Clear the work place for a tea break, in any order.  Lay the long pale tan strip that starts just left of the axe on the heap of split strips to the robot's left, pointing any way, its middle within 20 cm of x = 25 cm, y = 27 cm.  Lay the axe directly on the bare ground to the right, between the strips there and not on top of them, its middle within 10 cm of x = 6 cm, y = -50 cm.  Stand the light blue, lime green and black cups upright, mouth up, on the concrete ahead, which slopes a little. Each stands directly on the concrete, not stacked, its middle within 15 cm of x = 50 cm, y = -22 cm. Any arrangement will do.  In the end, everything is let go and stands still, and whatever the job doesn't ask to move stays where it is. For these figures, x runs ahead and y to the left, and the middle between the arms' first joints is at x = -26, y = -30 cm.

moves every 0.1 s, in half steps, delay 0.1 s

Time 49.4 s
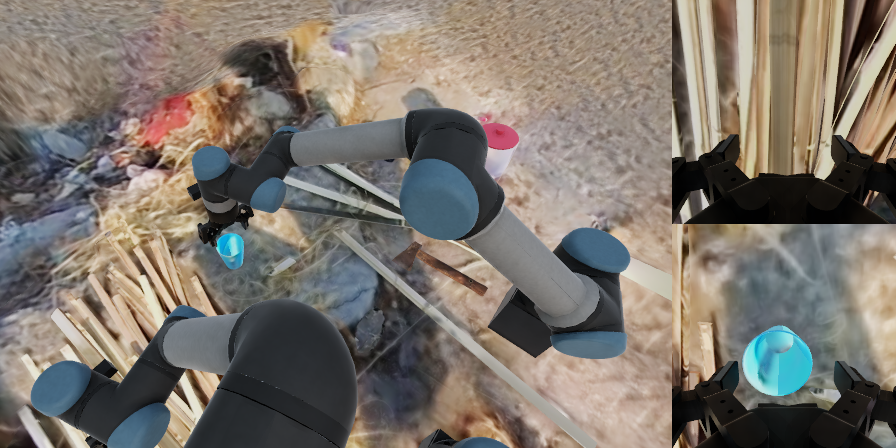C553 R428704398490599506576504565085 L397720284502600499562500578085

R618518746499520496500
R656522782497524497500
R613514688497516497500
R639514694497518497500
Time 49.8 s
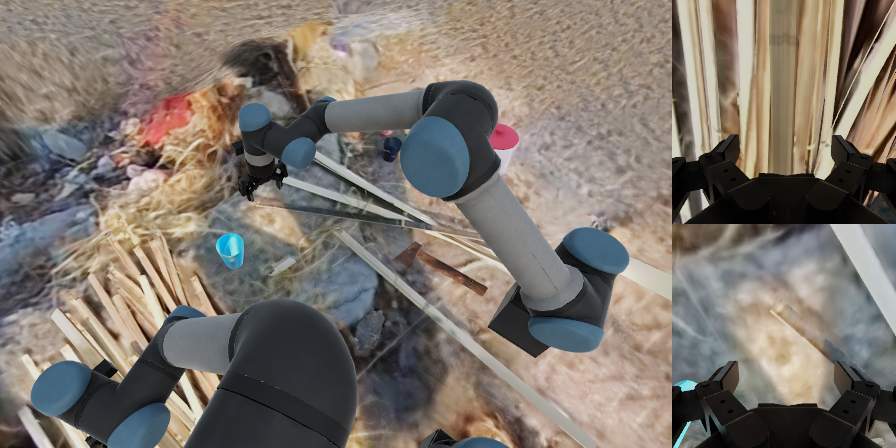C553 R450707441493600506584503555085 L397720284502600499562500578085

R686518718497522497500
R668516693496520499500
R687516679496520499500
R727518684496524499500
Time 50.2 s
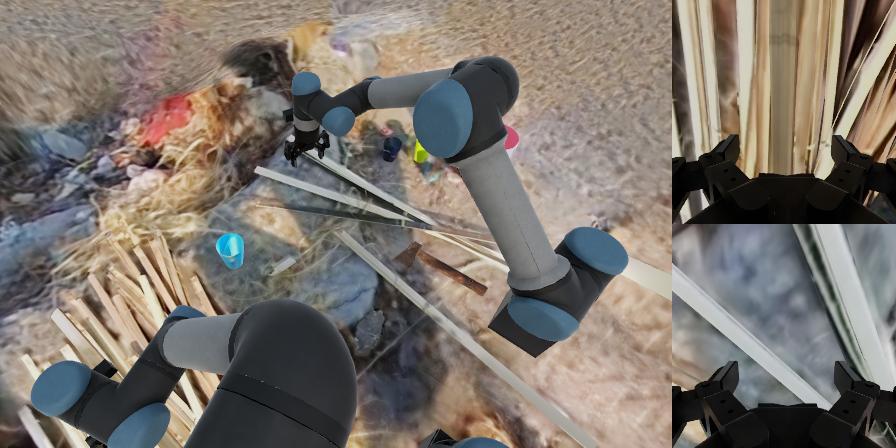C553 R477710474495600504589503545085 L397720284502600499562500578085

R704516660496520499500
R709516632496520501500
R739516625496522501500
R712516609496520499500
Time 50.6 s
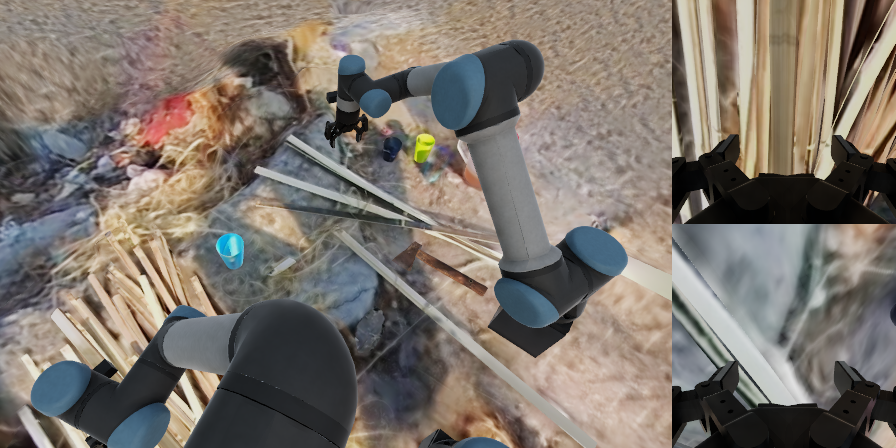C553 R515712502496600503594503533085 L397720284502600499562500578085

R700512583498518500500
R712514569496518501500
R770518575495524503500
R723516547495520503500
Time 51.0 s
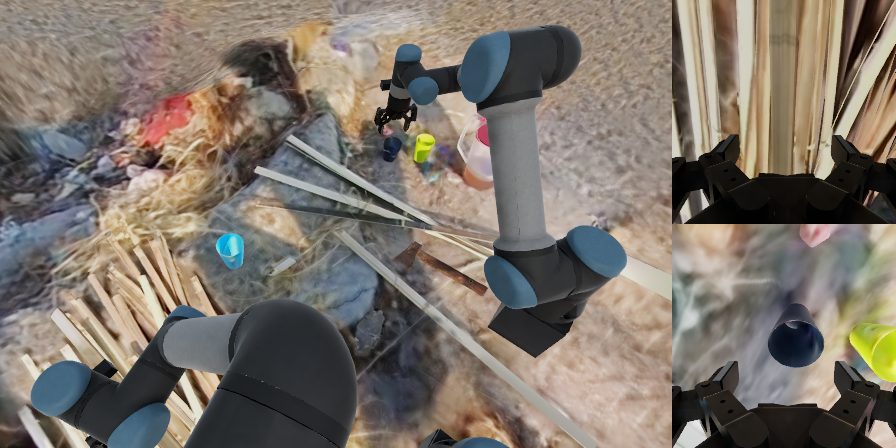C553 R557715519496600501598504520085 L397720284502600499562500578085

R667512526498516501500
R604508513498510500500
R546504505
R514502501
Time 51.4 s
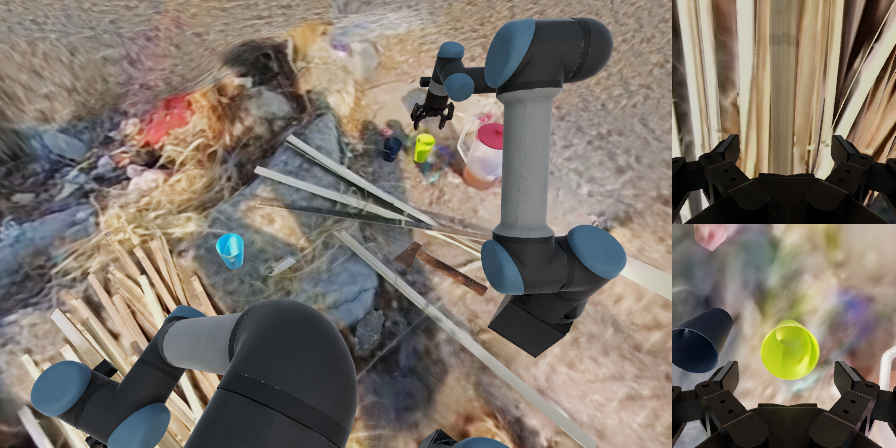C553 R584717524495600500599505511085 L397720284502600499562500578085

R504502499
R504502499
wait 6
R498540501
R492612500504500499500
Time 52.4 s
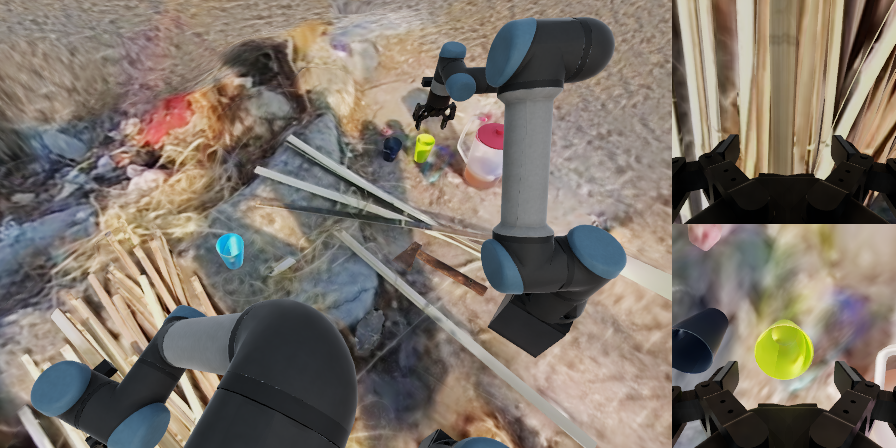C553 R585717524495600500599505511085 L397720284502600499562500578085

R488644497
R491598494
R495534495
R497506495
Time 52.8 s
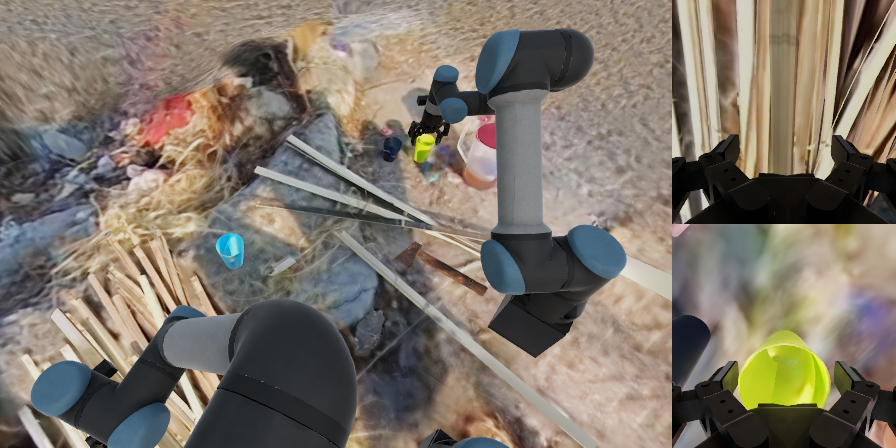C553 R584735524496600502599504511085 L397720284502600499562500578085

R497506497
R497504497
R497504497
R499504498
R499504498
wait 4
R500500500500500500460
R500500500500500500460
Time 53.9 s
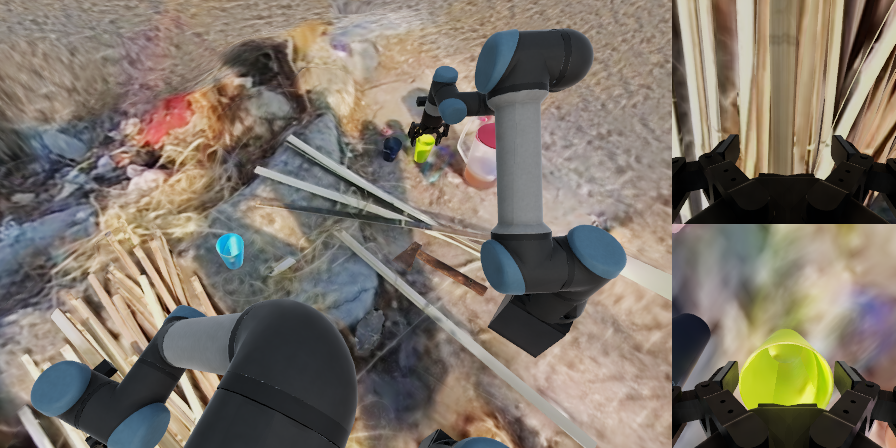C553 R584736523496600501599504511084 L397720284502600499562500578085

R500500500500500500460
R500500500500500500460
R500500500500500500460
R500500500500500500460
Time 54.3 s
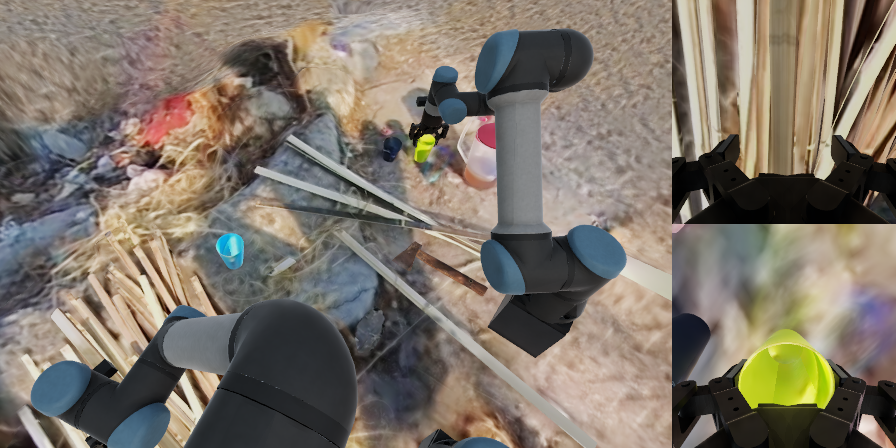C553 R584736523496600501599504511064 L397720284502600499562500578085

R500500500500500500460
hold
R489456495
R466360478
R447276454
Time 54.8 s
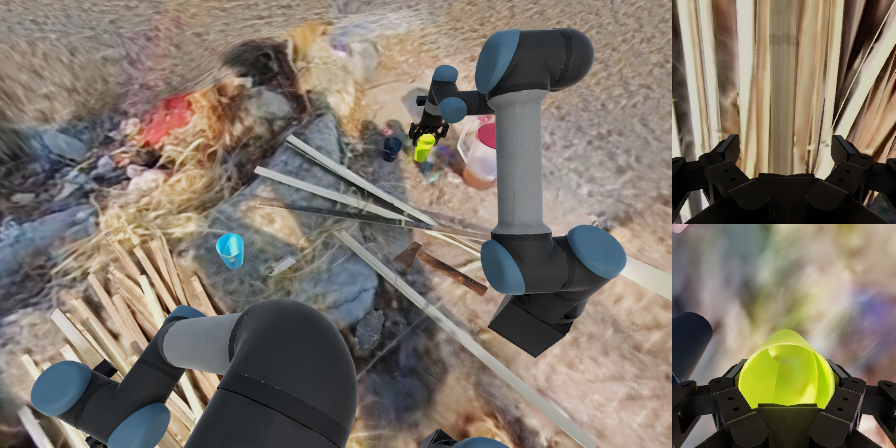C553 R583731523496600501599504511064 L397720284502600499562500578085

R451288449
R474382469
R494462492
R500494502
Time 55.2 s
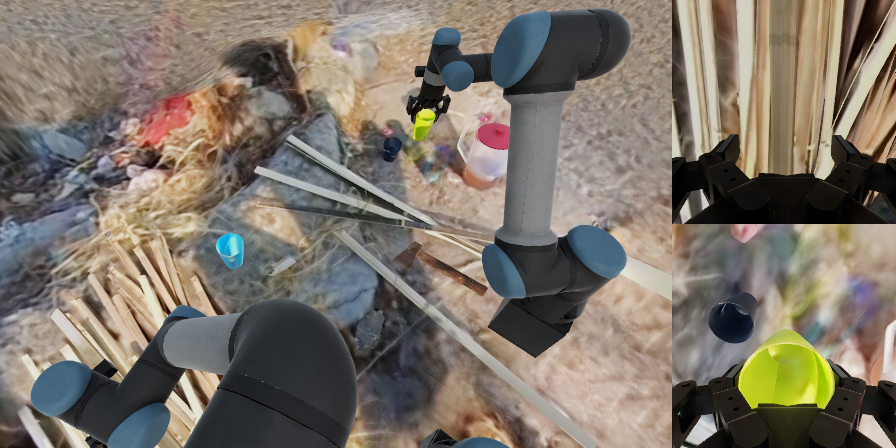C553 R576702516496600501599504511064 L397720284502600499562500578085

R500494502
R501494502
R501494502
R501496502
R501496502
R501496502
R502496500
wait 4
R484500496500496500490
R442502486500488498490
R379506465502476499490
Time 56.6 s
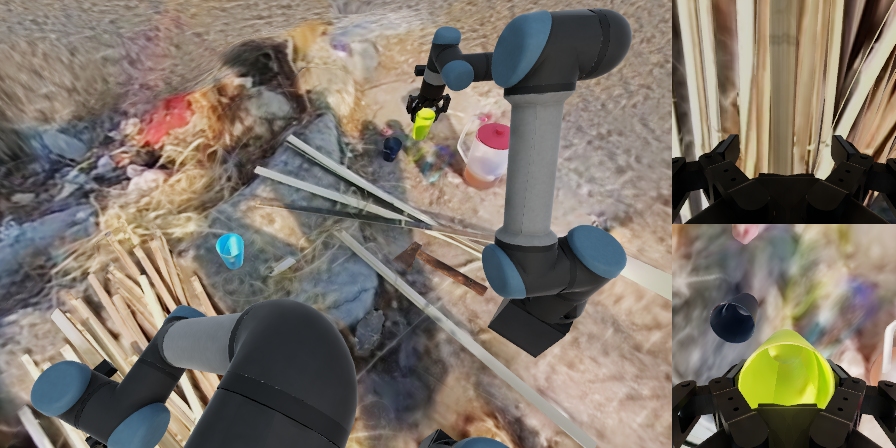C553 R574701515496600502599504512064 L397720284502600499562500578085

R316514437505464497490
R266518405505454497490
R231522370505446495490
R320518403503464497490
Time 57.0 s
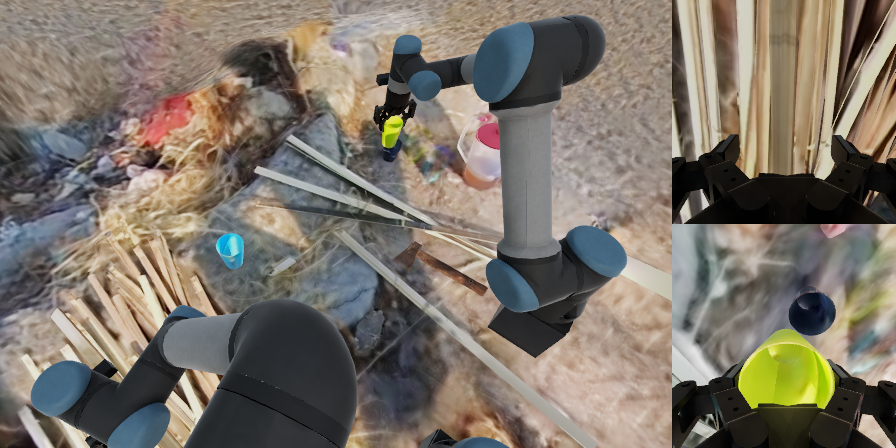C553 R541702503497600504594502535064 L397720284502600499562500578085

R314520377505460497490
R287522336506452499490
R311520352504456499490
R324520332504456499490
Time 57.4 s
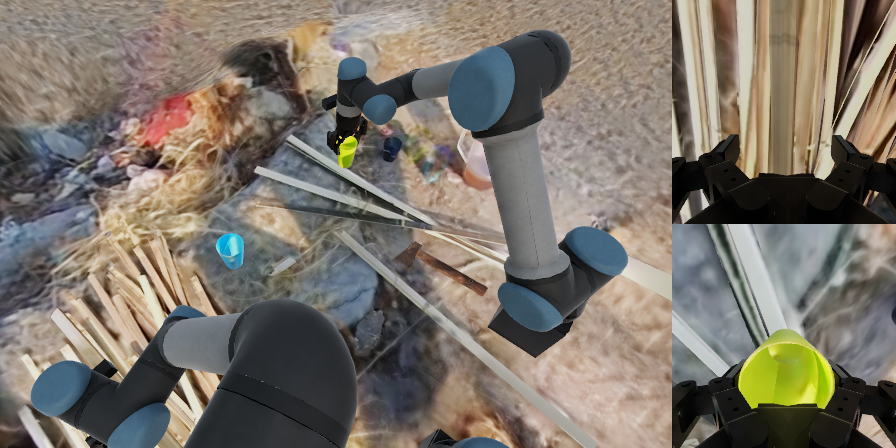C553 R503704478496600507580499559064 L397720284502600499562500578085

R319522294507452498490
R343520316504458499490
R366520312504460499490
R371520290504458499490
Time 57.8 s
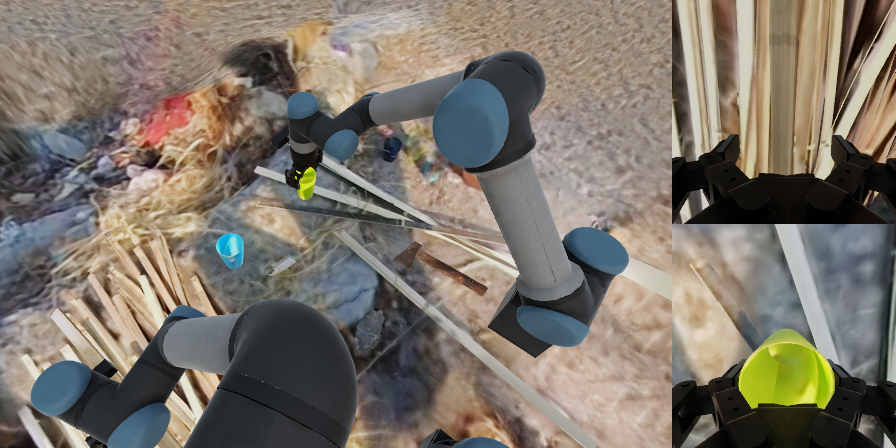C553 R474706447495599510562496578064 L397720284502600499562500578085

R391520313504464499490
R417518332504468499490
R432518338504470501490
R424518311504466501490
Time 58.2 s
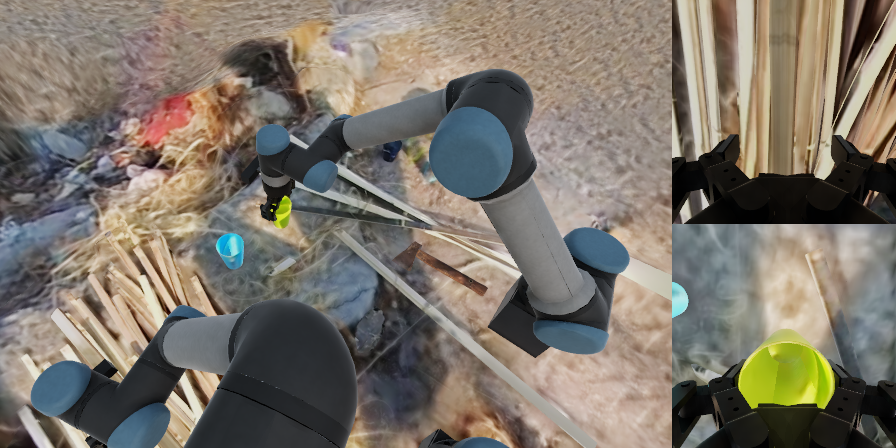C553 R456708415492599511544493590064 L397720284502600499562500578085

R459516379502480500490
R483514444500490498490
R498512483
R501510494
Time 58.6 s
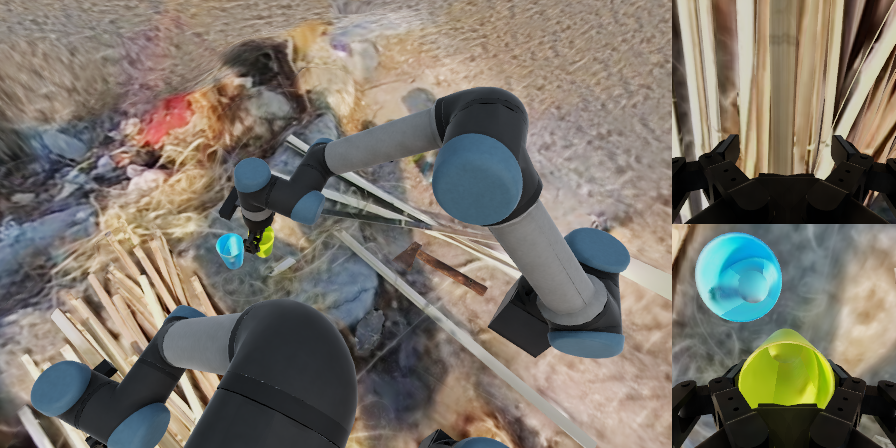C553 R448709396490599512532492594064 L397720284502600499562500578085

R501510494
R501510496
R501510496
R501506496
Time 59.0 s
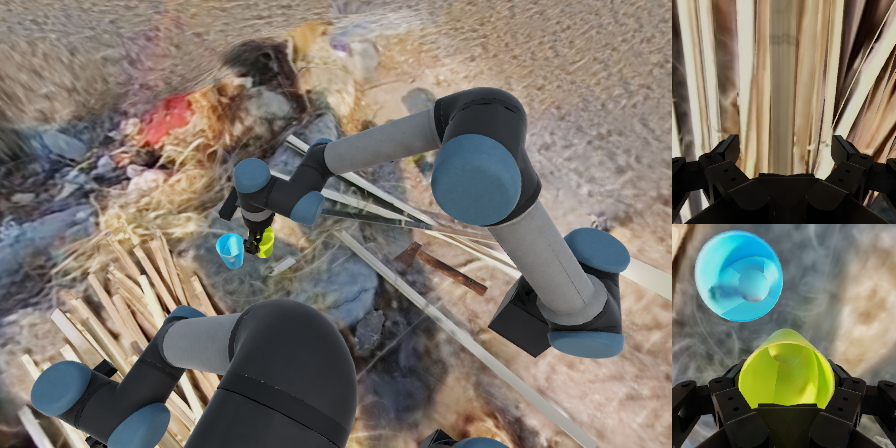C553 R448709396490599512532492594064 L397720284502600499562500578085

R501504496
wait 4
R497522497
R494562490
R493578488
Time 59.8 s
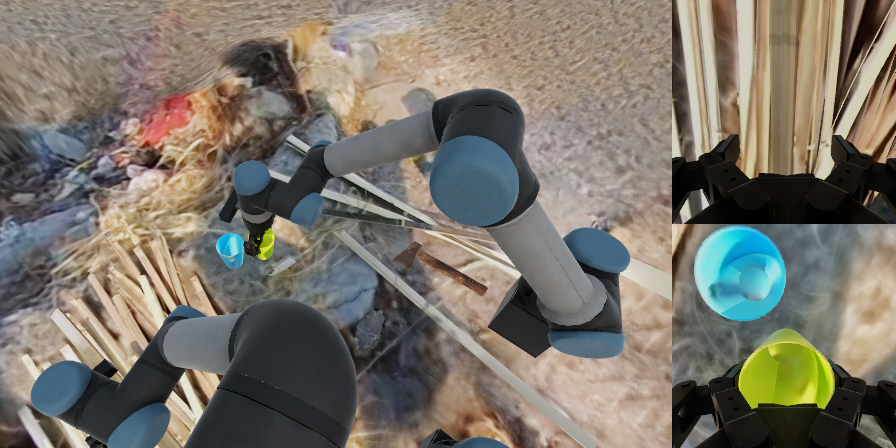C553 R448712395491599512532492594064 L397720284502600499562500578085

R496552493
R499516498
hold
hold
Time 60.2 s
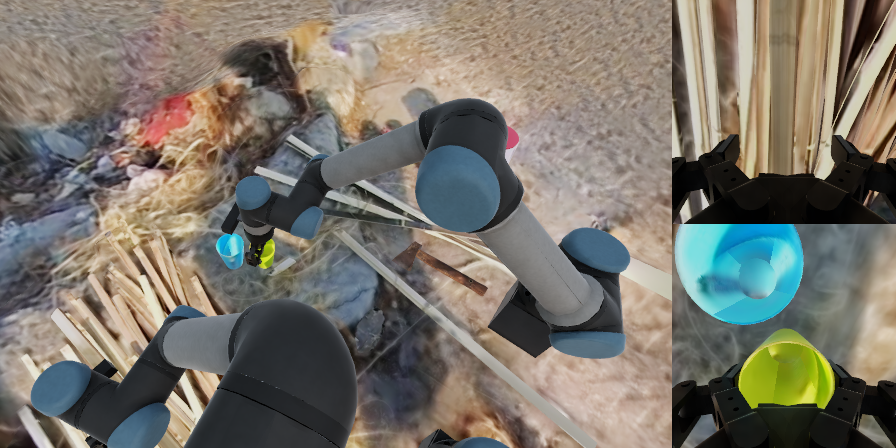C553 R447721393491599511532492594064 L397720284502600499562500578085

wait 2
R500498502500500502521
R500498502500500502521
R500498500500500502521
R500496502500500500516
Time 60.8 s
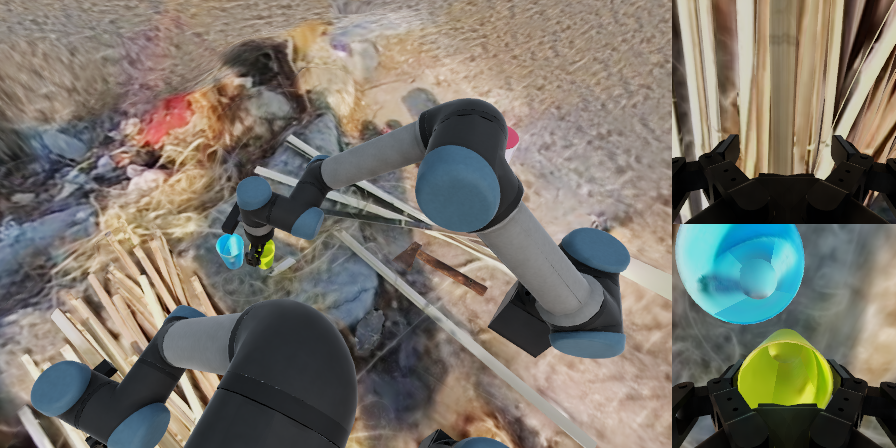C553 R447721393490599511532492594075 L397720284502600499562500578085

R500484500
R500472498
R502474499
R502474499
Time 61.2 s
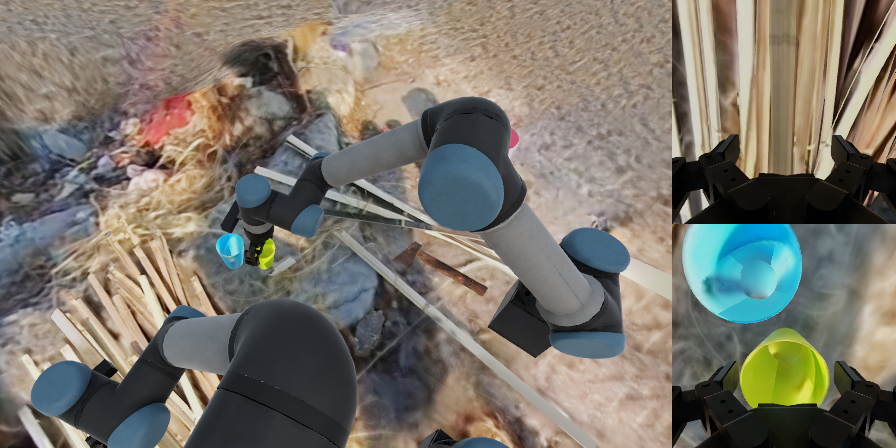C553 R447718393490599511532492594085 L397720284502600499562500578085

R503472497
R501472496
R503472497
R503470495
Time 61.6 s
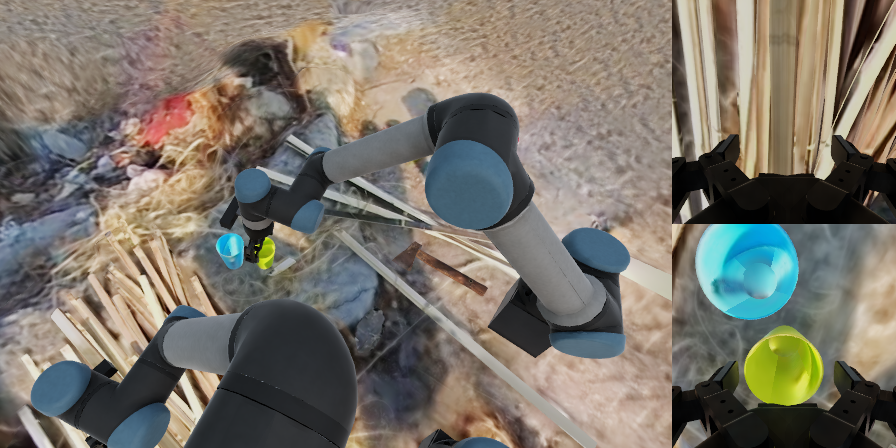C553 R448714393490599511532492594085 L397720284502600499562500578085

R501472496
R501472496
R501470496
R501470494
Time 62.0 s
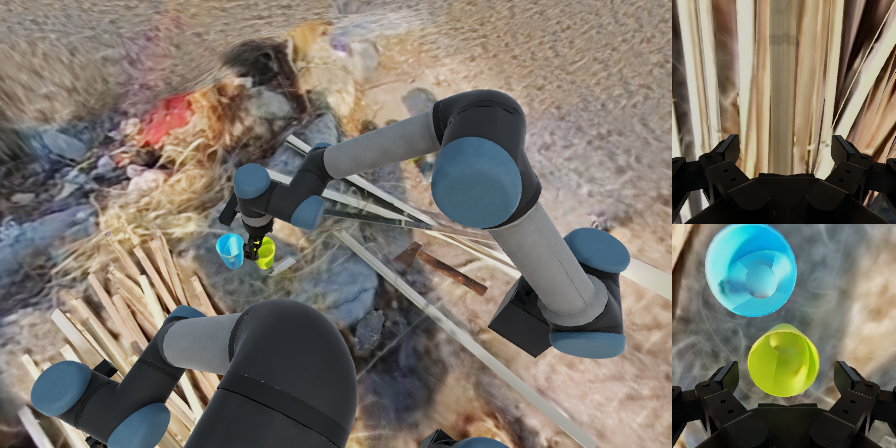C553 R448710393490599511532492594085 L397720284502600499562500578085

R501484496
R500492498
R500496498
R499496498
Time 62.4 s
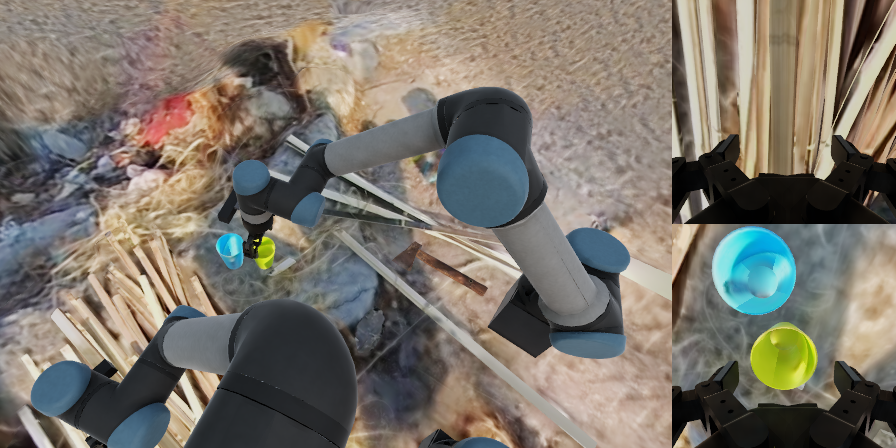C553 R449708392490599511532492594085 L397720284502600499562500578085

R499496498
R498496500
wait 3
R505500515500504500500
R518504564500512502500
R540510633499526504500
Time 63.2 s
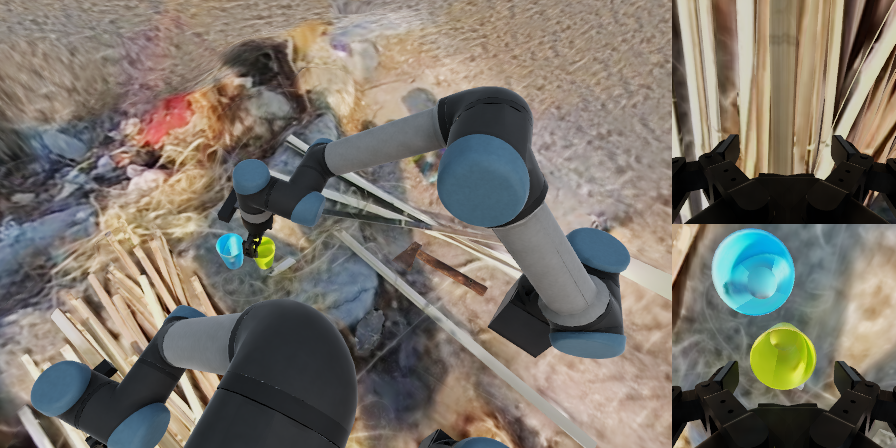C553 R449707394490599511533492594085 L397720284502600499562500578085

R569518702501540506500
R602522751502552509500
R639526784502560509500
R601518689501542506500
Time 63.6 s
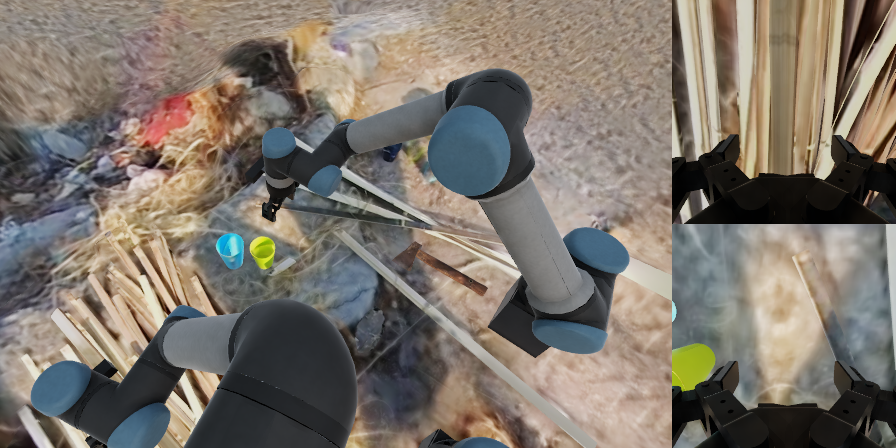C553 R463710430489598515556494582085 L397720284502600499562500578085

R625518690501544506500
R665524710502552509500
R649520686502544507500
R661520668502546507500
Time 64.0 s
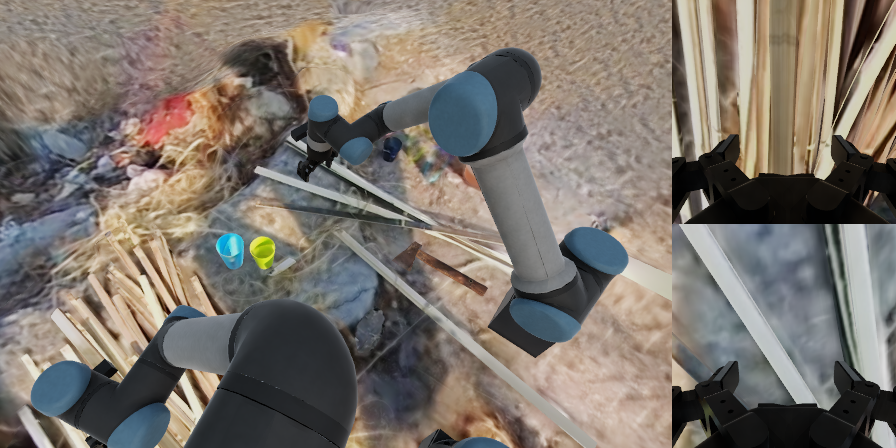C553 R488714469490598519579496561085 L397720284502600499562500578085

R691520671505550505500
R672518648503544505500
R668516621503540505500
R677518610503540505500
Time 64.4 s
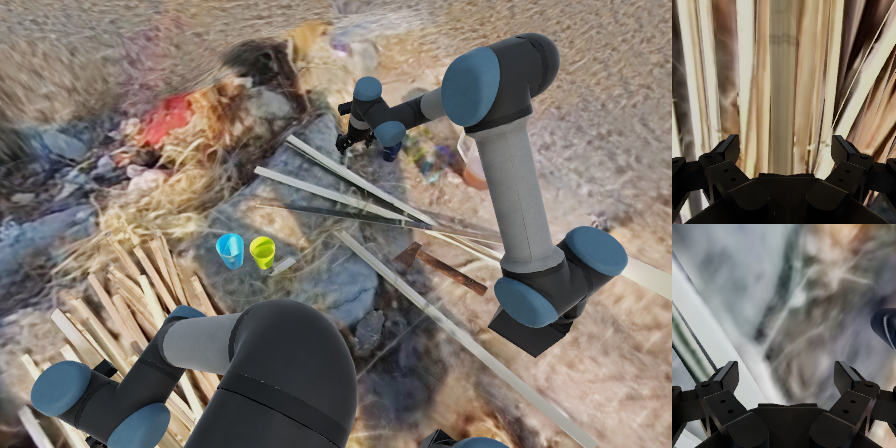C553 R517716496492597524592498538085 L397720284502600499562500578085

R720520629504550507500
R672514589505538505500
R610512549501524502500
R551508520500510500500
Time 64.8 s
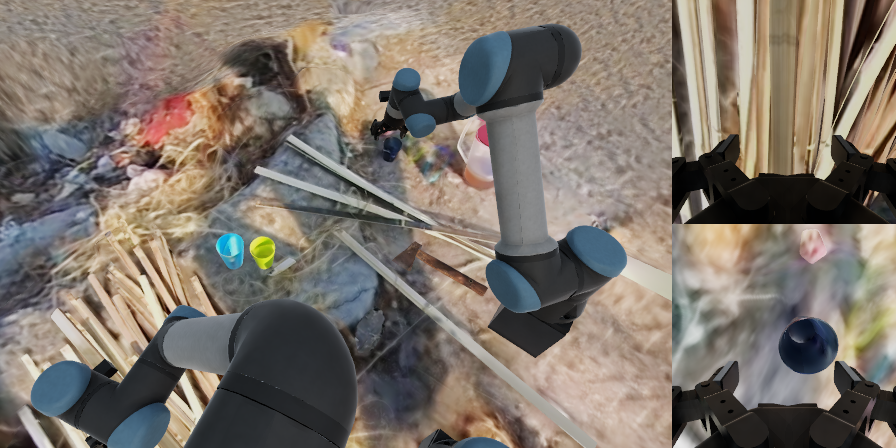C553 R549719514495596528599501514085 L397720284502600499562500578085

R515504506
R504504501
R504504501
R504504501
R504504501
R502504500
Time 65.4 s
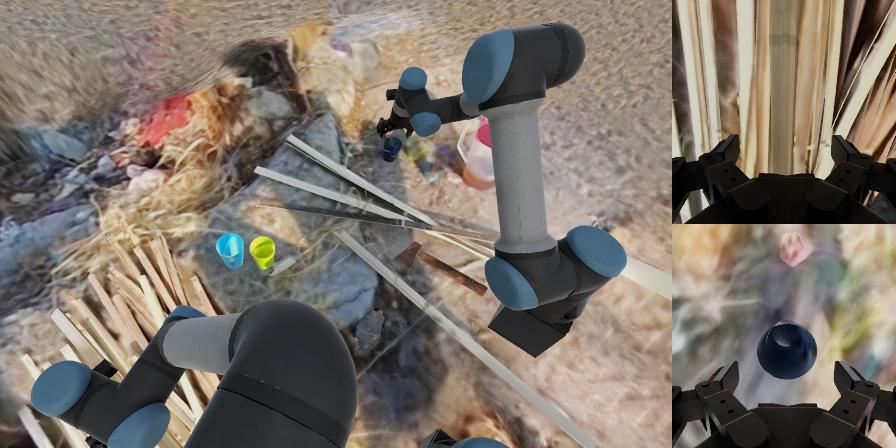C553 R553719516496596528599501511085 L397720284502600499562500578085

R502504500
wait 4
R499538512
R496608532
R495636538
R496590524
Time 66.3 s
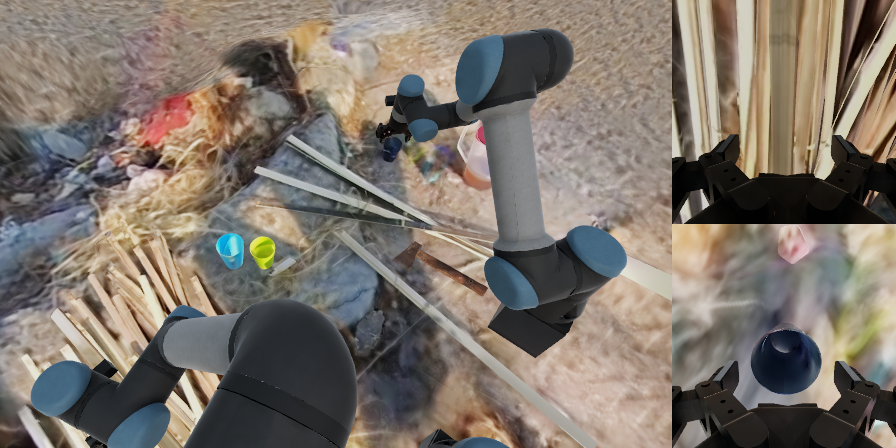C553 R553730519496596528599501511085 L397720284502600499562500578085

R498528508
hold
hold
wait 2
R500498500500500500460
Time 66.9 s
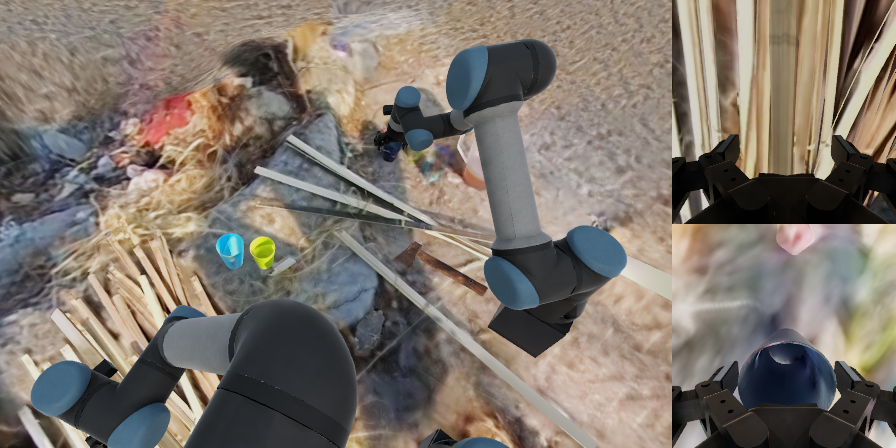C553 R553738521496596528599501511085 L397720284502600499562500578085

R500498500500500500460
R500498500500500500460
R500498500500500500460
R500498500500500500460
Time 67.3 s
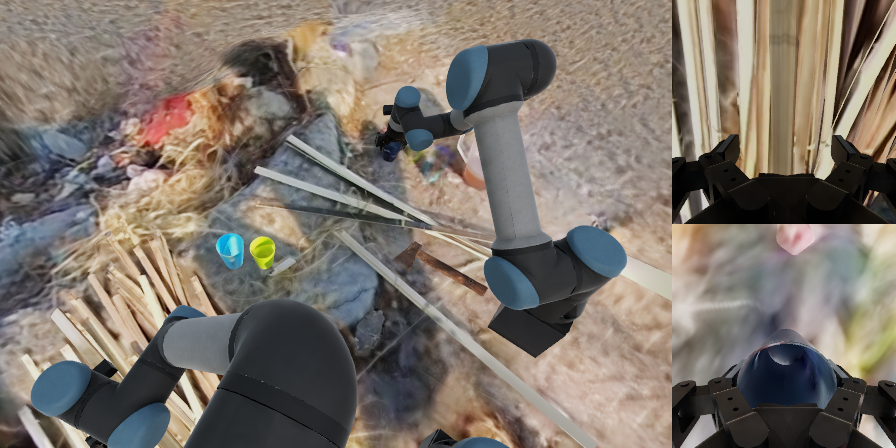C553 R553738521496596528599501511063 L397720284502600499562500578085

R500498500500500500460
R500498500500500500460
hold
R489454495
R464356479
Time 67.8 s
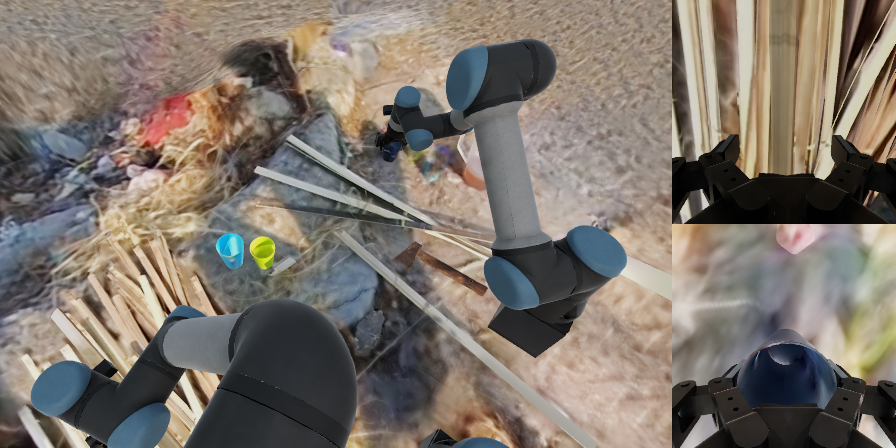C553 R553737521496596527599501511063 L397720284502600499562500578085

R445268456
R449282447
R473382465
R491468487
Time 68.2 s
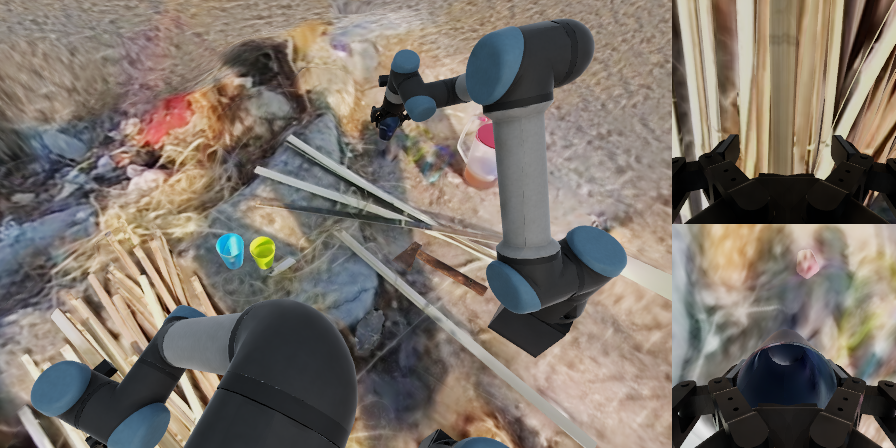C553 R545704514496596527599501511063 L397720284502600499562500578085

hold
hold
R499502498
R499502498
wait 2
R480502491
R423504469498496501490
R345508434495490503490
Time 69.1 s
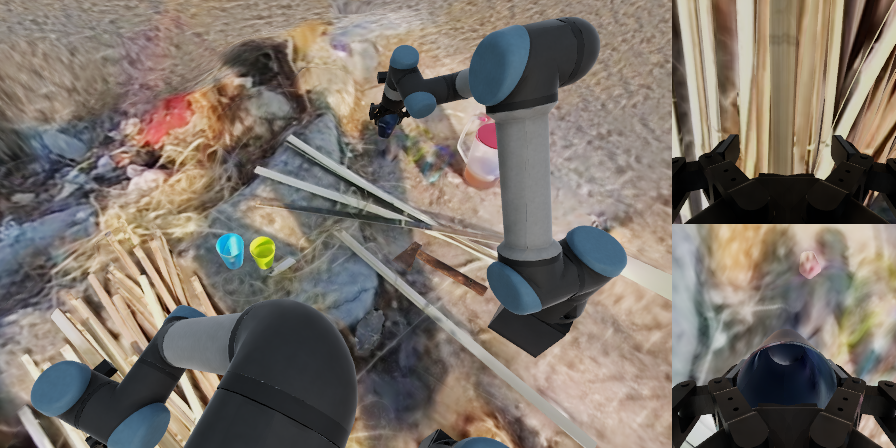C553 R542702513496596527599501511063 L397720284502600499562500578085

R273512390493484504490
R227516342491482502490
R314512383494488501490
R309512355492488500490
